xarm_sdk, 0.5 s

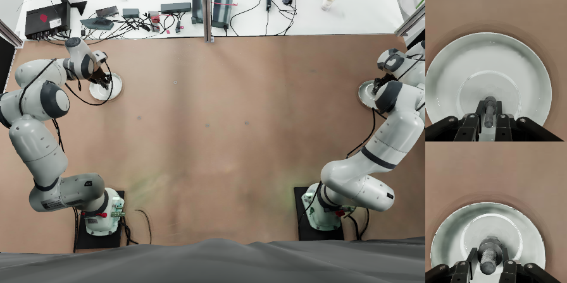R 578 -931 54, 0 0 -100, 0 -100 0, 36. L 644 593 45, -1 -1 -100, 1 -100 1, 18. Camera -143 -3 1309, 33 0 -95, -2 -100 -1
right.set_servo_cartesian([578.1, -931.3, 53.6, 179.8, 0.3, 0.1])
right.set_gripper_position(349)
left.set_servo_cartesian([643.6, 593.3, 44.6, 179.7, 0.5, 0.8])
left.set_gripper_position(177)

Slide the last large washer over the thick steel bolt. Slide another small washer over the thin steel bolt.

right.set_servo_cartesian([581.1, -932.4, 48.4, 179.8, 0.2, 0.5])
right.set_gripper_position(465)
left.set_servo_cartesian([643.4, 595.5, 43.1, 180.4, 0.4, 0.4])
left.set_gripper_position(303)
